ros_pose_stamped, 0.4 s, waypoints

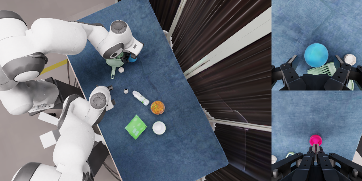R 325 127 54, 0 27 -96, -100 0 0, 1. L 559 250 66, 9 -13 -99, -82 -58 0, 76. Camera 453 -58 1165, 4 9 -99, 91 -41 0
right_pose: {position: {x: 0.3251, y: 0.1274, z: 0.0541}, orientation: {x: -0.700, y: 0.701, z: 0.095, w: 0.097}}
right_gripper: {position: 0.0012}
left_pose: {position: {x: 0.5590, y: 0.2500, z: 0.0660}, orientation: {x: 0.885, y: -0.459, z: 0.072, w: 0.037}}
left_gripper: {position: 0.0758}

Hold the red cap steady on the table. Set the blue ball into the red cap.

right_pose: {position: {x: 0.3266, y: 0.1002, z: 0.0294}, orientation: {x: -0.689, y: 0.687, z: 0.164, w: 0.165}}
right_gripper: {position: 0.0001}
left_pose: {position: {x: 0.5612, y: 0.2466, z: 0.0305}, orientation: {x: 0.885, y: -0.459, z: 0.074, w: 0.038}}
left_gripper: {position: 0.0717}
